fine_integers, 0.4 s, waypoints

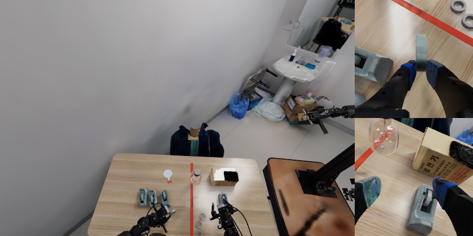R 289 -160 157, 92 19 -35, 29 -92 26, 61. L 218 136 102, 45 -64 -62, -82 -58 0, 12. Camera -69 66 1278, 68 4 -73, 6 -100 -1
28892,-16031,15696,24665,6094,17709,6078,21793,13616,10161,22310,-11585,10870,1170

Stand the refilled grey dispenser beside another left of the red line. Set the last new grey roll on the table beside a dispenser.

29419,-20105,11311,27068,3113,15383,6832,19779,16569,6917,23344,-11377,10119,0
